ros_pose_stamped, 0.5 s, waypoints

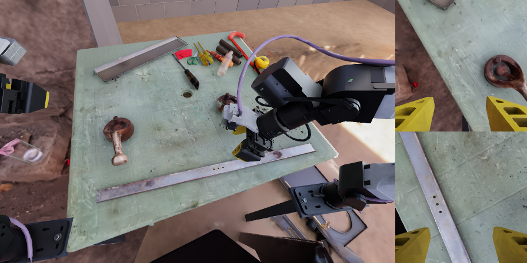R 156 -137 102, 12 47 -87, 96 -28 -2, 60. L 270 330 195, 55 -20 -81, -34 -94 0, 50. Camera -35 17 481, 52 -12 -85, -14 -99 6
right_pose: {position: {x: 0.1557, y: -0.1372, z: 0.1016}, orientation: {x: -0.777, y: -0.577, z: -0.195, w: 0.159}}
right_gripper: {position: 0.0603}
left_pose: {position: {x: 0.2697, y: 0.3300, z: 0.1952}, orientation: {x: 0.936, y: -0.164, z: 0.306, w: 0.054}}
left_gripper: {position: 0.0500}

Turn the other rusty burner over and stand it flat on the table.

right_pose: {position: {x: 0.1993, y: -0.1607, z: 0.1166}, orientation: {x: -0.892, y: -0.377, z: -0.229, w: 0.098}}
right_gripper: {position: 0.0599}
left_pose: {position: {x: 0.2698, y: 0.3301, z: 0.1954}, orientation: {x: 0.936, y: -0.164, z: 0.306, w: 0.053}}
left_gripper: {position: 0.0497}
